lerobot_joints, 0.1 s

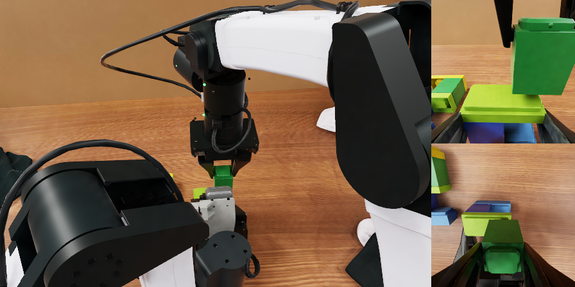R joints 28 115 98 -71 0 28, 347 -60 119, 3 2 -100, 1 -100 -2, 30. L joints -60 136 44 83 -61 -7, 334 -37 50, 100 3 -8, 3 -100 -1, 61. Camera -56 -36 543, 75 -3 -66, -6 -100 -3
{"right_j1.pos": 28.3, "right_j2.pos": 114.8, "right_j3.pos": 98.1, "right_j4.pos": -70.5, "right_j5.pos": -0.4, "right_j6.pos": 27.7, "right_grip.pos": 33, "left_j1.pos": -60.2, "left_j2.pos": 135.5, "left_j3.pos": 43.6, "left_j4.pos": 82.6, "left_j5.pos": -61.4, "left_j6.pos": -7.2, "left_grip.pos": 65}

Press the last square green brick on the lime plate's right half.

{"right_j1.pos": 28.9, "right_j2.pos": 114.9, "right_j3.pos": 97.8, "right_j4.pos": -70.0, "right_j5.pos": -0.1, "right_j6.pos": 28.2, "right_grip.pos": 21, "left_j1.pos": -60.2, "left_j2.pos": 135.5, "left_j3.pos": 43.6, "left_j4.pos": 82.6, "left_j5.pos": -61.4, "left_j6.pos": -7.3, "left_grip.pos": 54}
